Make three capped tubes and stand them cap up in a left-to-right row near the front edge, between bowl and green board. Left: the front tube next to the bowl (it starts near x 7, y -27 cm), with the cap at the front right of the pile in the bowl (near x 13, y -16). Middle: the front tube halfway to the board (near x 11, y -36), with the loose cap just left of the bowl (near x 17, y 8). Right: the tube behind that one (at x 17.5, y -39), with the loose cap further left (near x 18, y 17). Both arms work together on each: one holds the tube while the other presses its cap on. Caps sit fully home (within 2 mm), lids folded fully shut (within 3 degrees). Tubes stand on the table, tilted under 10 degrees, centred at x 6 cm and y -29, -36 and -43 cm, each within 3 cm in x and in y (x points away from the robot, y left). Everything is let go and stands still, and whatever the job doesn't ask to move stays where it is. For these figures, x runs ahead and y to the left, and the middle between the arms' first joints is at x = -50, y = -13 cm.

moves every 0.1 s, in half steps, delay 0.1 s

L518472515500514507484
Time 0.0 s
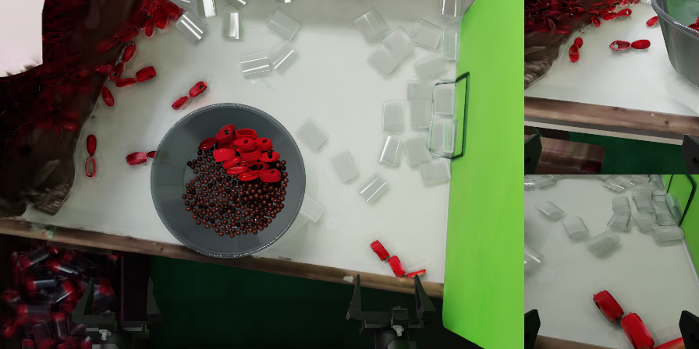C587 R555801222501538593600498500099e565798102 L437801221499537593600502501099e427797101

R499496502 L538444529498528516484
R499496502 L537414545505532521475
R500496500 L537404545507532517484
R500496500 L541422539505532518475
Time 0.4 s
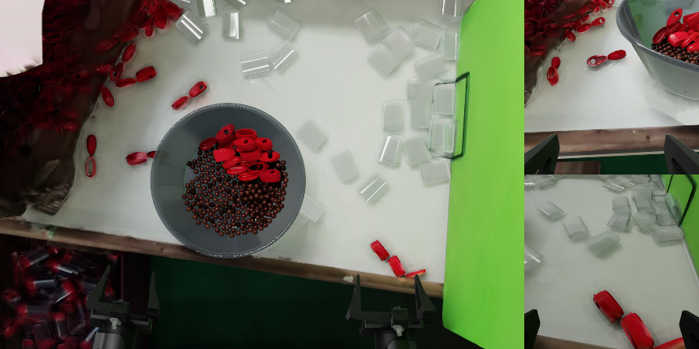C587 R555801222501538593600498500100e565798102 L444793226512540591598512482070e420795110

R499496502 L541436539502532518484
R499496502 L544444538501530520476
R500496500 L542452542501530520484
L546470542497530518488
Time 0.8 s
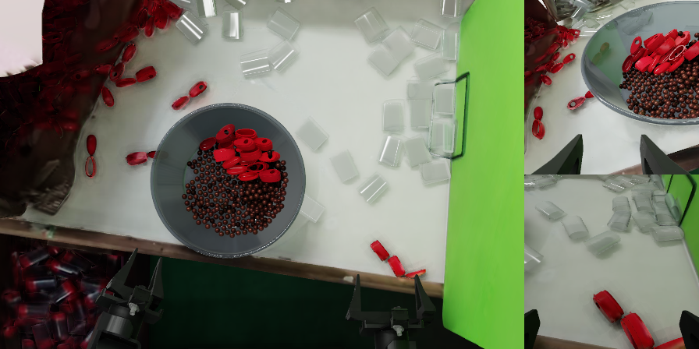C587 R555801222501538593600498500100e565798102 L454780233528542586588524460036e413791126

R499496502 L542482544497528522500
R499496502 L549490545496530519500
R499496502 L549496545496528519500
R500496500 L549506545495526518500
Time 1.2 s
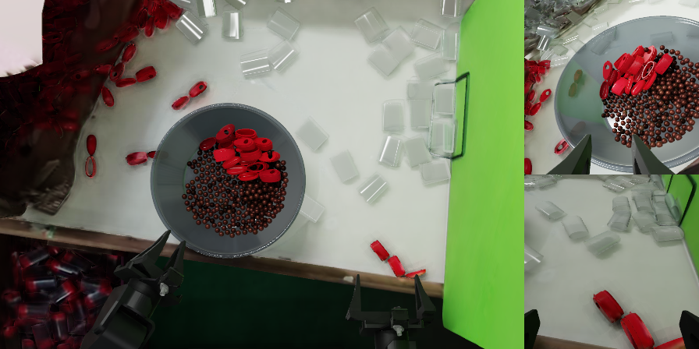C587 R555801222501538593600498500100e565798102 L466775241542547578572535440028e410784142

R500496500 L553510542493526517500
R499496502 L537510531495516511500
R499496502 L541512532495518511500
R500496500 L557518533494526515500
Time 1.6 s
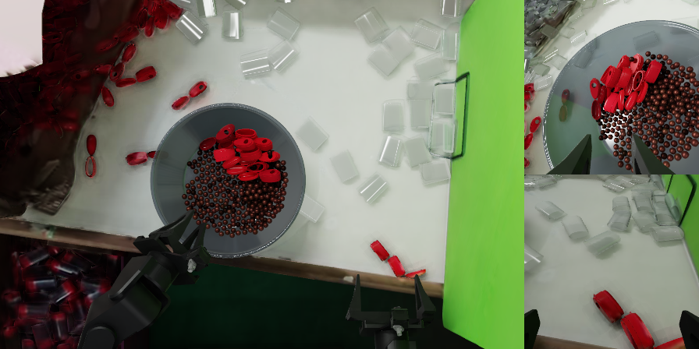C587 R555801222501538593600498500100e565798102 L474776248548554569557541429028e410776156

L547514531495516511500
R499496502 L544512531496514509500
R499496502 L553532530495522514500
L557546533493522517500
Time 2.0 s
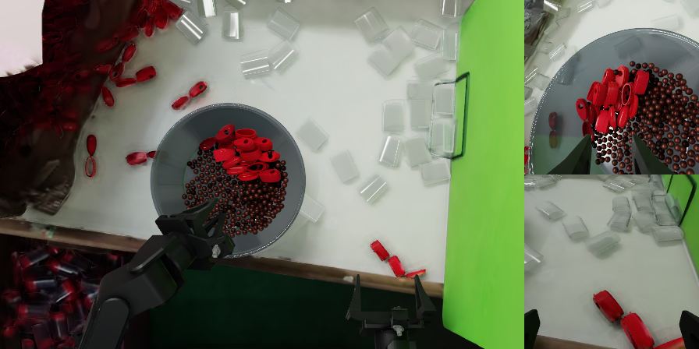C587 R555801222501538593600498500100e565798102 L483779253553560560541544420028e413770166

L556540532495520514500
L543550523494518513500
L530556516492514511500
L522546513496508509500
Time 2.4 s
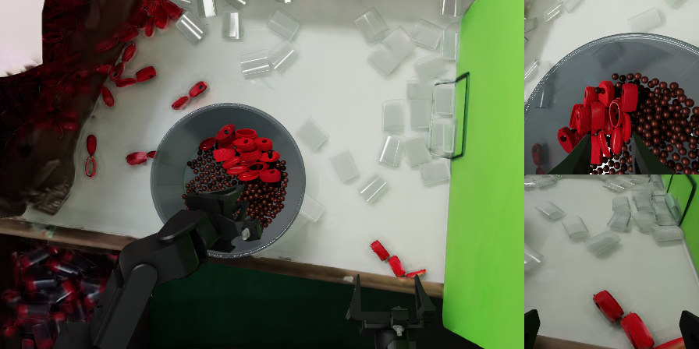C587 R555801222501538593600498500100e565798102 L493787258555566550524545414028e419763175

L519536508497506508500
L519528504498506503500
L515522506
L514518505498502503500
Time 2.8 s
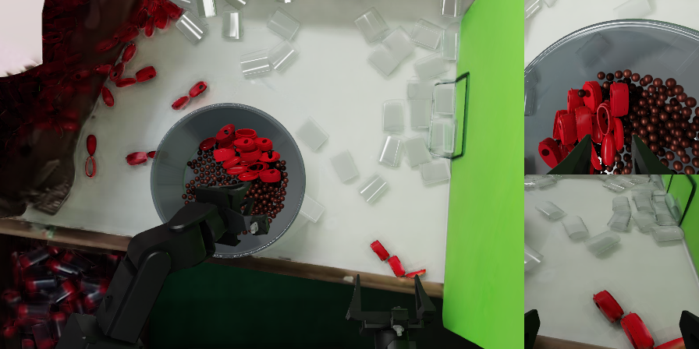C587 R555801222501538593600498500100e565798102 L495795260555569547518545412028e421760178

L514514505
L517510504500504503500
L515510503
L514512505
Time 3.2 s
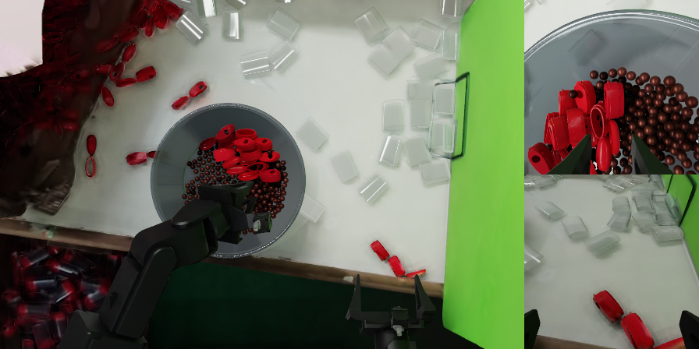C587 R555801222501538593600498500100e565798102 L495798260555570545516544412028e423760179

L515508503
L513502502
L512498501
L510498502
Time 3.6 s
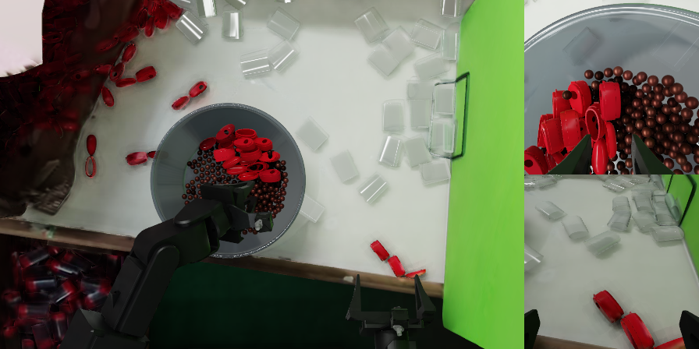C587 R555801222501538593600498500100e565798102 L496800260555571544515544411028e423759180

L510498502
L510498502
L510496502
L510496502
L509496501
L504498501
L506498502
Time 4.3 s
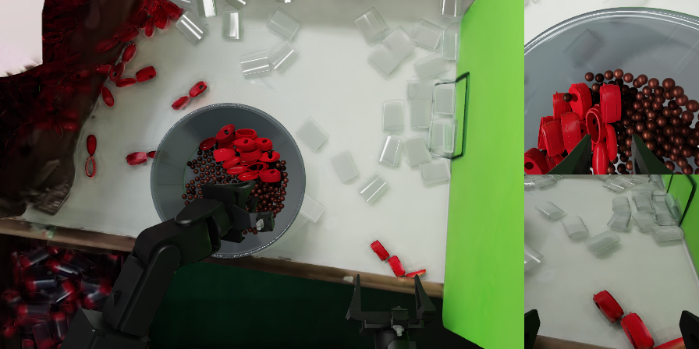C587 R555801222501538593600498500100e565798102 L497800261555571545515544411028e424759180

L507498500
L506498499
L504498501
L504498501
L504498501
L504500501
L504498501
L504498501
L504498501
L504498501
L504498501
L504500501
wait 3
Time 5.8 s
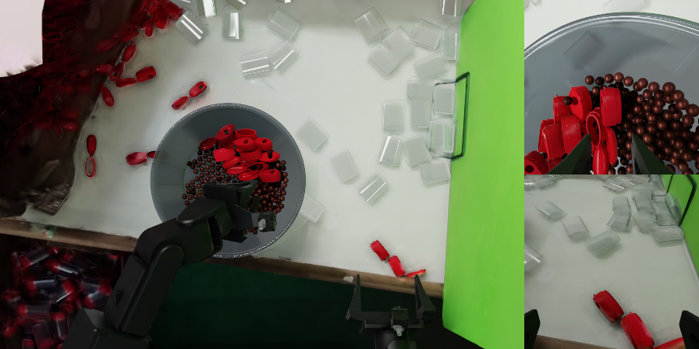C587 R555801222501538593600498500100e565798102 L497800261555571545515544412028e424759180

hold
L504504501502498501500
L509510501504494501500
L514512498505492496500
L516514494503492495500
L517520490502494497500
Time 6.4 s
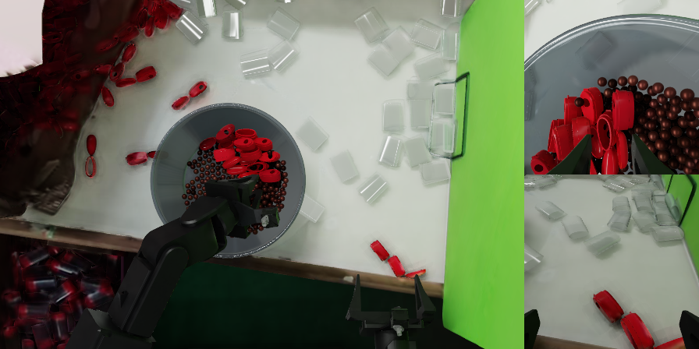C587 R555801222501538593600498500100e565798102 L498800263553569550520548414028e426760180

L519514494503496495500
L515504493
L511508495
L513508499
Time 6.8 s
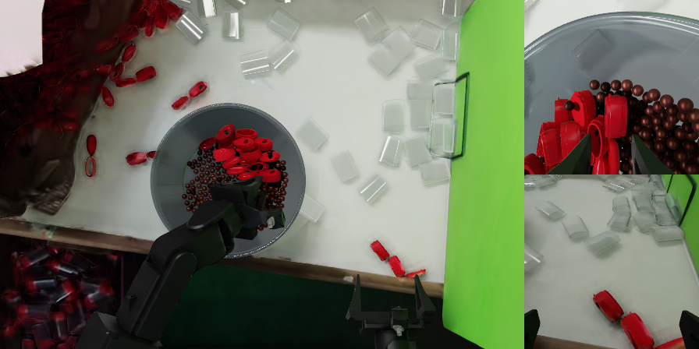C587 R555801222501538593600498500100e565798102 L500803263551567553523549416028e427763179

L510506500
L506512502
L502514504
L503512502
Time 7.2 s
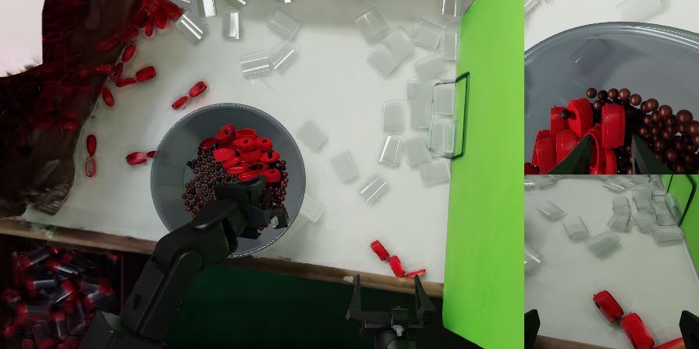C587 R555801222501538593600498500100e565798102 L502804263552567553524549416028e429763179

L503502502
hold
hold
hold
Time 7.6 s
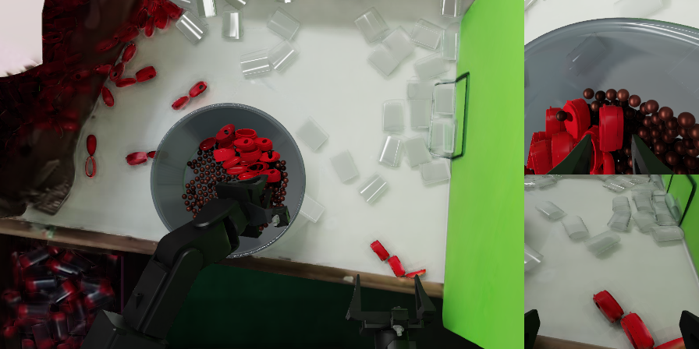C587 R555801222501538593600498500100e565798102 L502805264552567553524548416028e430763179

hold
L503506502
L507508505
L508510506
L508508506
